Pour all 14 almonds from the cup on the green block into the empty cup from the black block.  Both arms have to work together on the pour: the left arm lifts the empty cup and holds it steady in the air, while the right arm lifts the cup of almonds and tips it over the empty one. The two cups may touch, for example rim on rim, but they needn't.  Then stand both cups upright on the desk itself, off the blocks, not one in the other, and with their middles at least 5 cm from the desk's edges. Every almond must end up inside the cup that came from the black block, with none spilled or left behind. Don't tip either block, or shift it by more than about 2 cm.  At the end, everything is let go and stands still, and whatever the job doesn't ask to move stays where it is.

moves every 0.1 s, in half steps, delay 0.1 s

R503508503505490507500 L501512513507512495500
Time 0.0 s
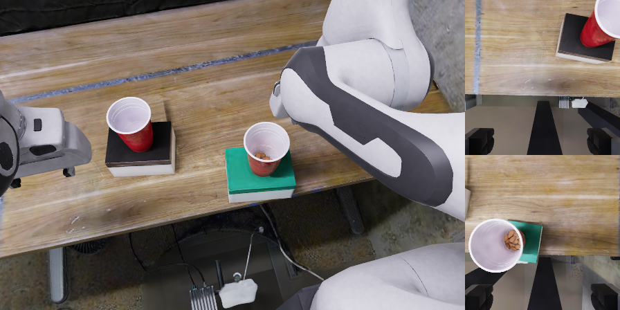C563 R541649345497600500597503524078e570564233 L418650314500600499597500524078e447564203

R509518506511480517500 L502524525514522491500
R512526509515472524500 L504538538520534484500
R513536507518468531500 L505550542523538481500
R507542504519464533500 L504558544523542479500
R504544501521462535500 L506560546523542479500
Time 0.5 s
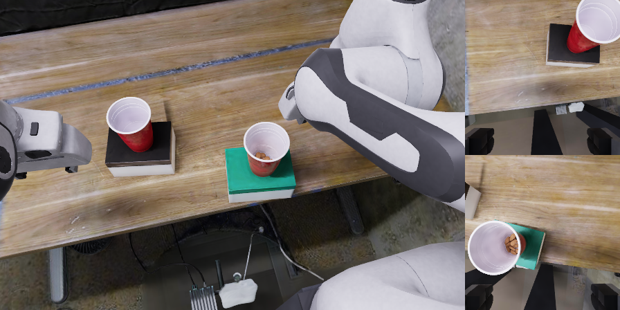C563 R544651348488599505593509536078e573564233 L418653319507599508599493508078e443563205

R500544500521462535500 L506558546525542479500
R498542500523462536500 L505558548525542479500
R496542501523462536500 L505556548525544481500
R496542501523462534500 L503556548525544481500
R494544501521462534500 L502556548524544483500
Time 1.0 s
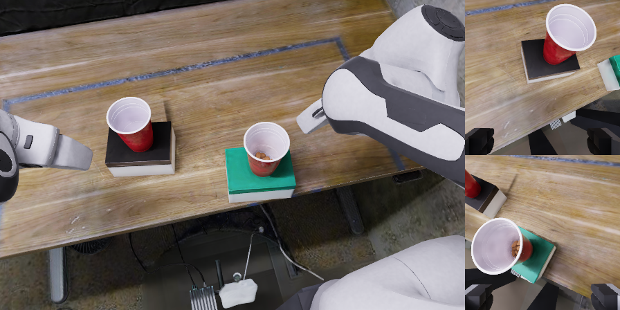C563 R546658349467594511579521558078e582566235 L419661327524595520596480480078e433560214

R491546502521464534500 L499554551526542483500
R489546504521464534500 L498554555526542483500
R489550504521464534500 L496554554526542485500
R490552506522464532500 L495554556525542487500
R490554506522464530500 L493554556525542489500
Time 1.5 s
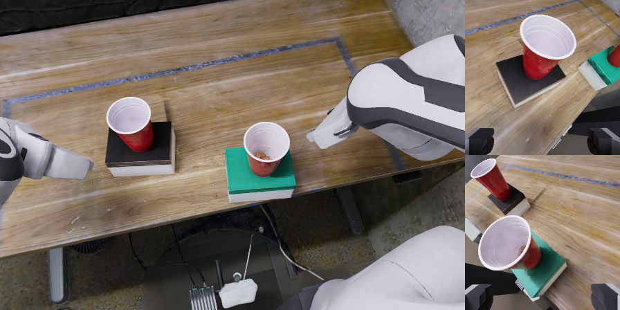C563 R546664350445583511558528577078e593568241 L421669334543586527583473452078e425559227

R490554506522464530500 L493554556523544489500
R488554508522464530500 L494554554523544487500
R489552512520464529500e548512587 L493552556523544487500
R489552514520464527500e543514592 L491554557523546489500
R487552511520464527500 L493552558514542491500
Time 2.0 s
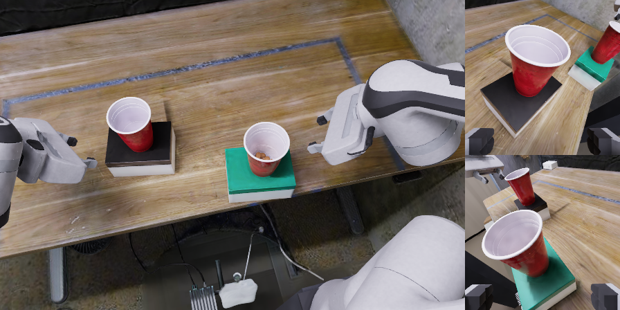C563 R544673350427568507533526591078e605571252 L422676342560575528565475428078e427559246

R490538508514474518500 L492546545507532495500
R492522506508484512500 L493538531503520497500e484524572
R497508505503490505500 L494528517503512495500e461516536
R498502502502494502500 L492516506506508493500e449510509
L491506502508506494500e444506493
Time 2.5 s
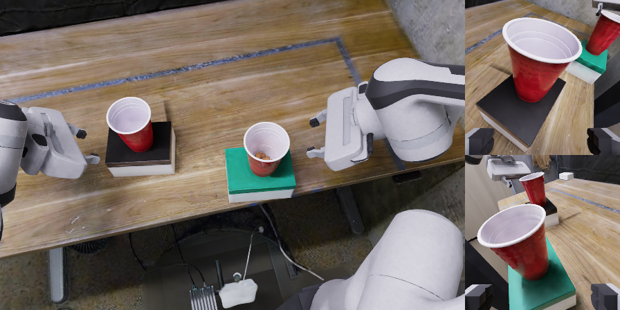C563 R543678351421561503520521596078e611574261 L422683348565573522554477419078e431562262

R498504498 L490502500511506496500e440504482
R492518498506486512500 L491514512518518492500e353528469
R488532499510476519500 L492528525523528489500e281562461
R485546501515468526500e539536581 L495540538531540482500e243594468
R479548503518464531500e552552588 L499542557538548476500e210628469
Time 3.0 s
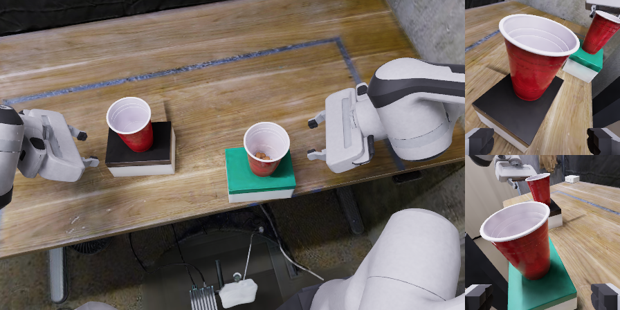C563 R543681351419558500513519597078e613576265 L422685346567572519549476416078e422564261

R476546505517464533500 L501532578546550467500e198658466
R480532506513474525500 L495508593549540466500e228654459
R480528506513476523500 L489500602549530464500e266658465
R483526502512478521500 L488506588541520466500
R485526501512478521500 L499518566529516472500
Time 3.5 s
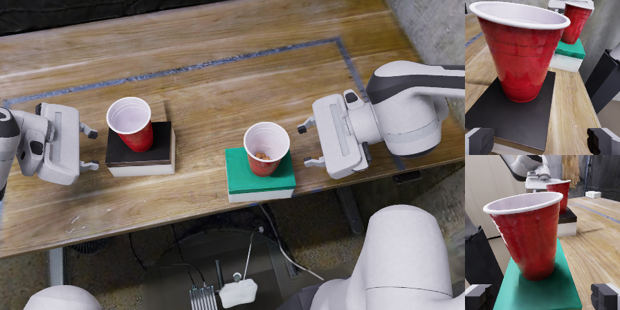C563 R540688351412546489494511599078e620583277 L421692352577563509523487404078e391578260

R486524499510480519500 L510520545521516478500
R486520499509482516500 L513516534516516483500
R486520499507484514500 L508512527513516487500e434592493
R486520499507484514500 L507510524513518487500e438590492
R486520497507484514500 L505508522511516486500
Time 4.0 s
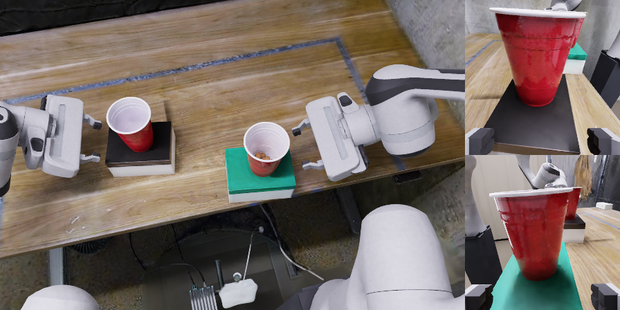C563 R538692351409539483484504599078e624590283 L421695358583556508512496401078e376593260

R488518497506486512500 L502506519507512485500
R490514498504488509500 L501504513505506487500e456570486
R493510496503492507500 L500500508502504490500e466556486
R495506497501494504500 L503498505502502492500
R495504495502494502500 L502494502500500492500
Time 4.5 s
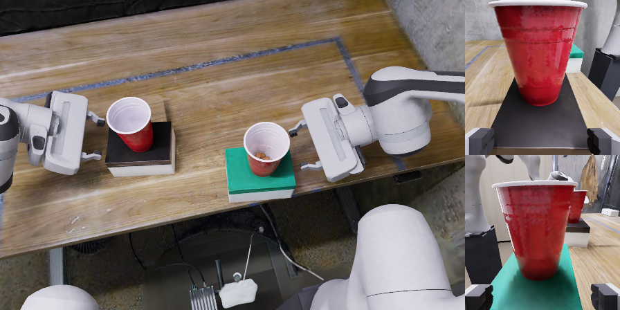C563 R537694352408535480479501598078e627594286 L422697361585553506506500400078e371602260

R495504495502494502500 L502494500499500494500
R495506493502494502500 L500494498
R495506493502494502500 L500494498
R495506493502494502500 L500494498
R495506493 L500494498
R495506493 L500494498
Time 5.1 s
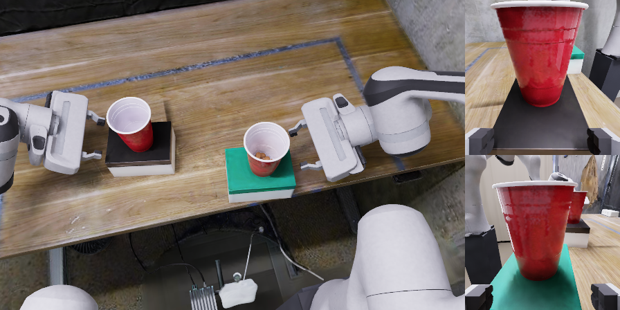C563 R537694352408535480479500598078e627595286 L422697361585552506506501400078e370604259

R495504495 L500496498
R496502499
hold
hold
hold
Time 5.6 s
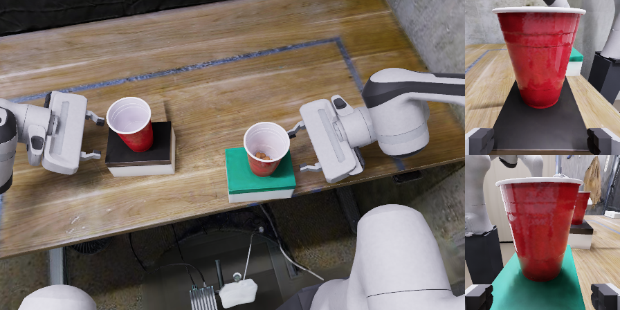C563 R537695351408534478477500597078e628596286 L422697361587550506506500400078e368606258

hold
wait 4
R487506495 L514504501
R473510492 L528508502
R456516486 L548512505e490528506
R442518483 L566516507e486540507
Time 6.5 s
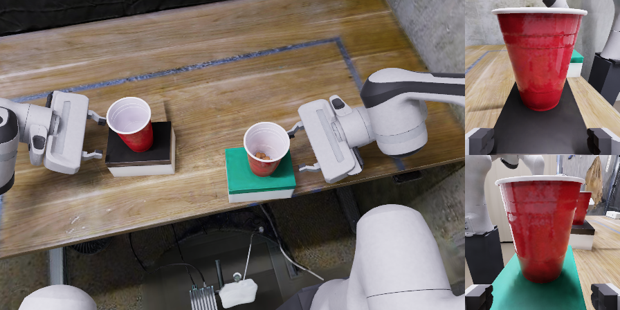C563 R535695351409533477475500597078e627597287 L423697361587549505506500400078e368607258

R437518481 L572516510
R436514483 L573516511
R444508485500506498500 L566514509e483552502
R449504488498508498500 L558510507e482552500
R457502492498510500500e506518510 L549506509
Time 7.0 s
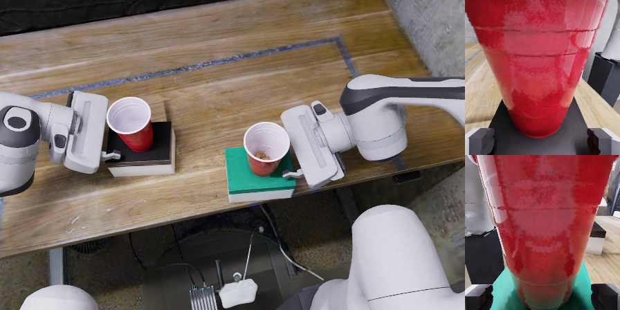C563 R526697348409534474473499596078e627600293 L434698362586551502503499400078e367612260

R463500494498510500500e506516508 L543502508503494497500
R466498494498510500500 L536502506503494497500
R468496495496510499500 L532504503502494498500e487536495
R476496499497510497500 L526504504e489532493
R482496500497510497500 L520504504502494498500
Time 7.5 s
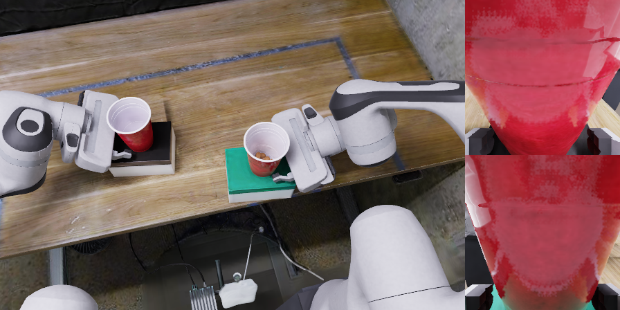C563 R520698346409533475473498596078e628603295 L440699362586551502503499400078e365617261

R487494501497510497500 L514502503503494497500
R489494502497508497500 L510502502503494497500
R491494502497508497495 L506502501503494497495
R491494502497508497495 L506502501504494499495
R491494502497508497495 L506502501504494499495
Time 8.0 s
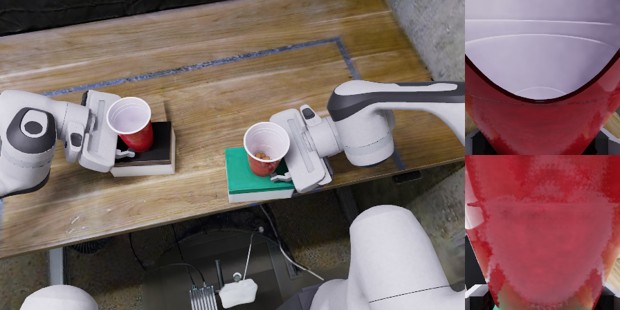C563 R520698346409533475473498596072e628603295 L441699363586551502504498400071e364619261

R491494502497508497495 L506502501502494498495
R492494500497508497495 L506500499502496498495
R494494499497506497495 L506500499502496498495
R497496497498504498495 L506500499502496498495
R500498500498502498495 L506502499502496498495
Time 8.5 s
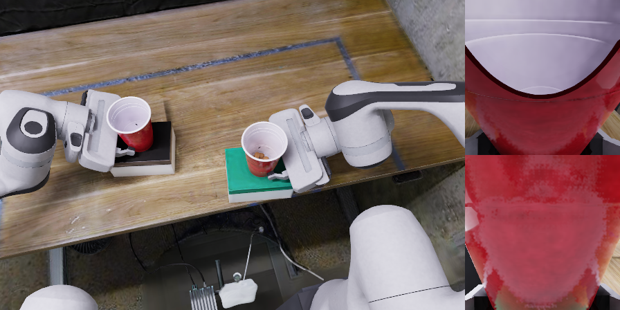C563 R518698346409534477476499597068e628603295 L441699363586551503504499400066e364619261

R502498500498502500507 L506502499502496498507
L506502499
R502490500 L506494499
R502482500 L506486499
R502466500 L505470497
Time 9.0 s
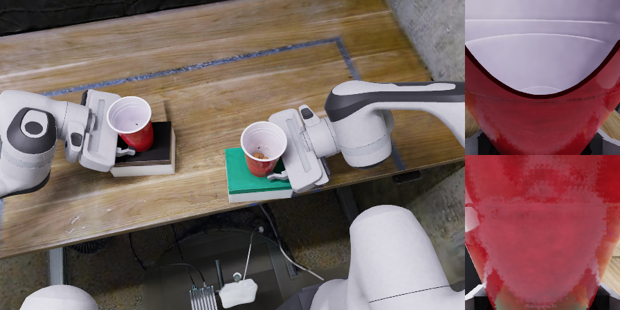C563 R518698346409534477476500597068e628603295 L441698363586551503504499400066e364619260

R504454499 L503458497e493496476
R509444496 L503450497e494490474
R512442492 L501448494
R515458489 L502464492
R516476485 L503482488
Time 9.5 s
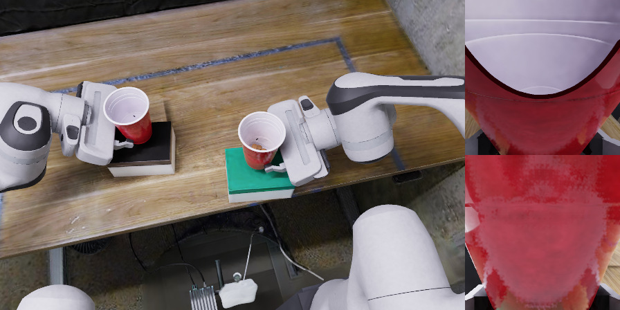C563 R516690348408533479478499597068e628601292 L442690364586550506507501400066e364618257

R516490485 L503496486
R513496487 L503502486
R513496489 L503502488
R512496491 L503502488
R512496491 L500502490
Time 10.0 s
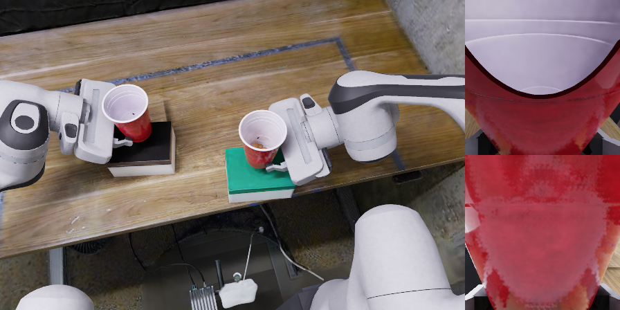C563 R517688347408534479478499597068e628599290 L442689364586550506507501400066e363618256

R512496491 L500502490
R512496491 L500502492
R512496491 L500502492
R512496492 L500502492
R510496494 L500502492
R505498497 L500502492
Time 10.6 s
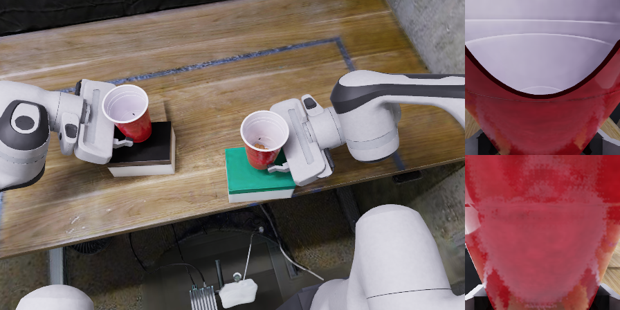C563 R518688346408533478477500597068e628598289 L442689364587550506507500400066e363618256

L499502494
L499502496
hold
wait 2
R491488494492500498500 L515496497
R485476486484500496500 L531492497
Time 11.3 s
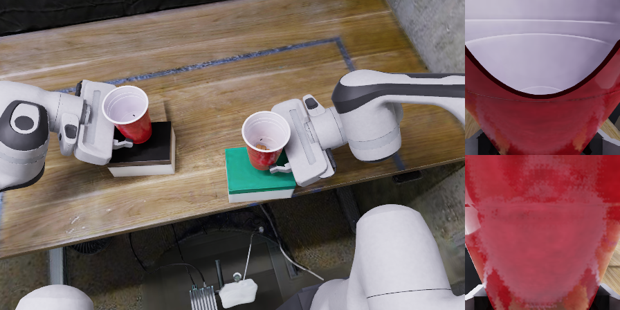C563 R519688346409534478477501597068e627596288 L442689363587550505506500400066e363618256

R471460475471500493500 L558484497
R464448467461500489500 L580478500
R475462474470498489500 L569484505
R472460471466498486500 L574484507
R468454470460500485500 L579482506502496502500
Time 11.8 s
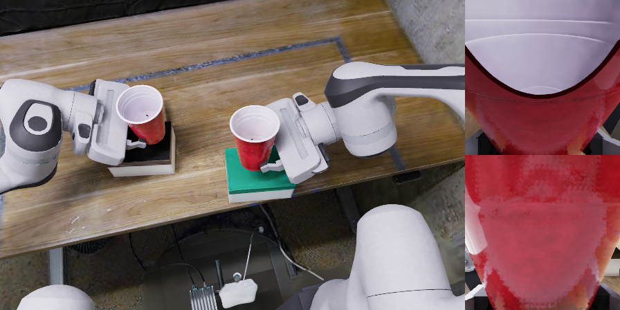C563 R512680342410532471476519595068e624592288 L452686361587549503504499400066e364617258

R459444466452500485500 L572482506503494503500
R452440467450500485500 L569484505501494504500
R448444468449500482500 L544492506501496504500
R443446471449500482500 L523496507501496504500
R436448475450500485500 L506500510501494504500
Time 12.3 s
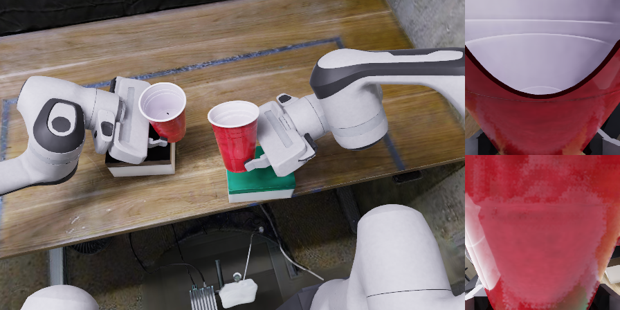C563 R503669335412528461478548585068e618585288 L464683360587549503503499400066e366616263

R427450477452500485500 L500500510502494502500
R440462486464500488500 L502500511502494502500
R436460494463500490500 L502500511502494502500
R433454499461500489500 L502500511502494502500
R441460505469500491500 L502500509
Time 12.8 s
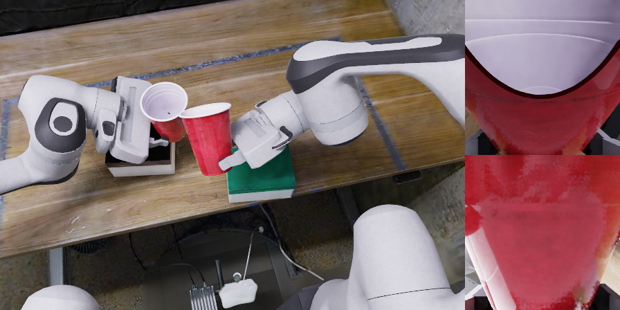C563 R492660329414523454483572568068e613582291 L464683361587549503504499400066e366616263

R439454509465500490500 L502500509
R436450510459500489500 L502500509
R439448517454500487500 L502500509
R441448524452500487500 L502500509
R447454533450500487500 L503500507
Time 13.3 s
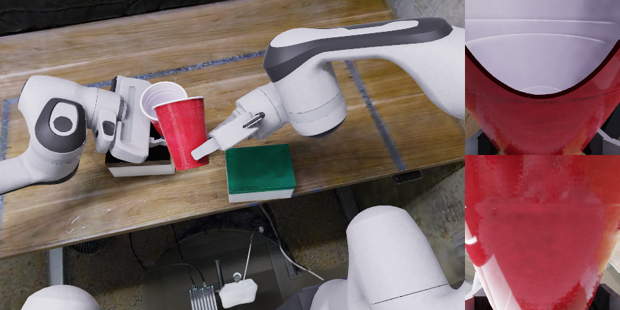C563 R481652327416516449488588546068e608581298 L464683361587549504505499400066e366615263

R452460540448500486500 L503502505
R465468545449500488500 L503502503
R473472547449500488500
R484476545453500489500
R490478543457502490500
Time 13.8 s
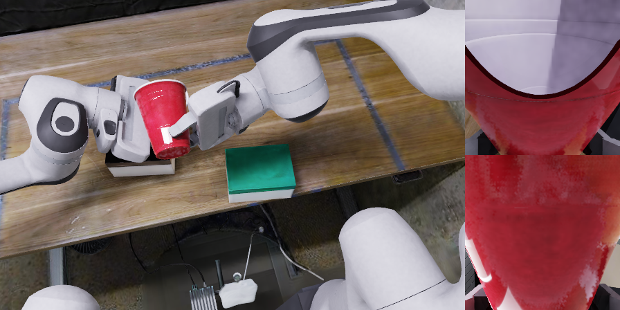C563 R474645330417505445496599516068e603580304 L464683362586550505506500400066e367614264

R493480541461502491500
R494482537465502492500
R494484537467500492500
R494486537467500492500
R492486537469500493500
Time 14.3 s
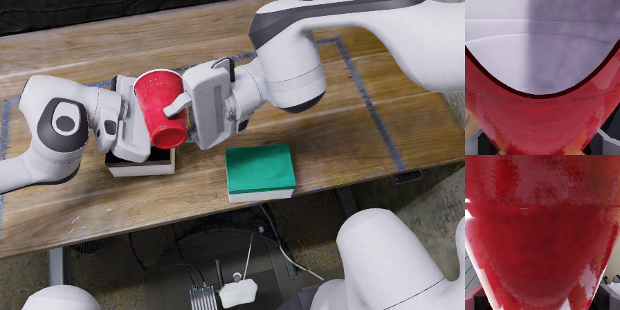C563 R473641335417497445502600492068e601581306 L464683362586550505506499400066e367614264

R492484537469500493500
R492484537469500493500
R493484539467500492500
R493484541467500492500
R492484543465500492500
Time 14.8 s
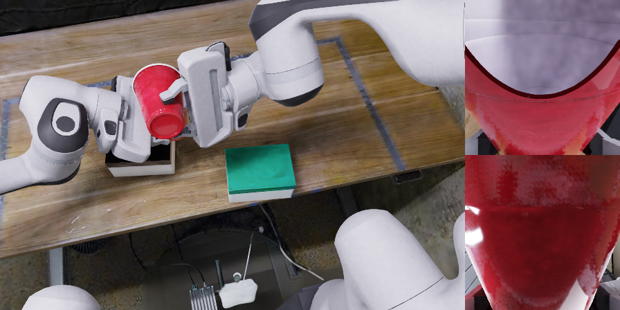C563 R471638338416491446507596473068e600581308 L464683362586550505507499400066e367614264

R492486543465500492500
R493488541469500493500
R494490537470500495500
R495494532478502497500
R497496532478502497500
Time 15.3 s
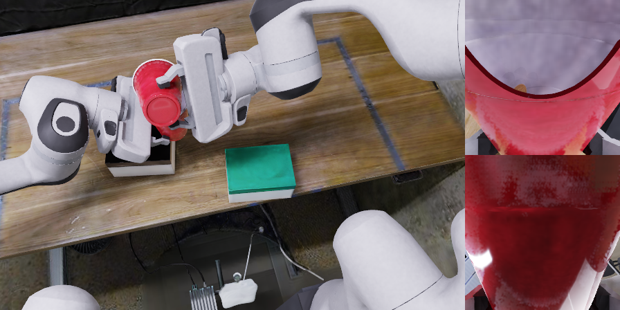C563 R470635342416485448511589456068e599582310 L464683362586550505506500400066e367614264

R497496532478500497500
R496494534476500497500
R497496532482500498500
R498500526488500499500
R499502522492500500500e506520520
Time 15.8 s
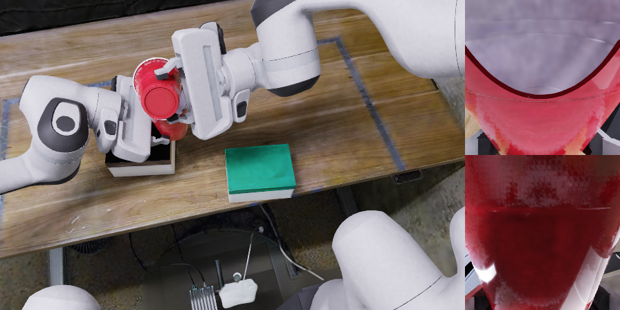C563 R470633345415482450514583447068e598582311 L464683362586550505506500400066e367614264

R500504518495502503500e508520518
R500504518
R500504518
R500504518
R500506518
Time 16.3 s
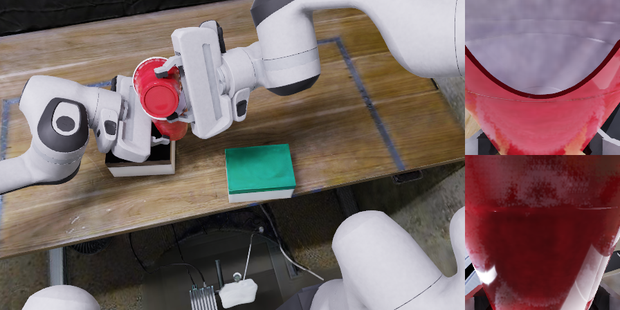C563 R470633345415482450514583445068e598582311 L464683362586550505506500400066e367614264

R500506518
R498506516
R497506512
R497506512
R497506512
R497506512
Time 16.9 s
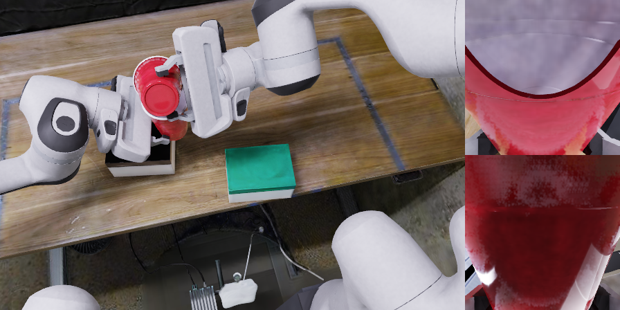C563 R470633346415480451513582445068e599583312 L464683362586550505506500400066e367614264

R497506512
R499506512
R498506510
R498504508
R499504506
R499504504
R499504504
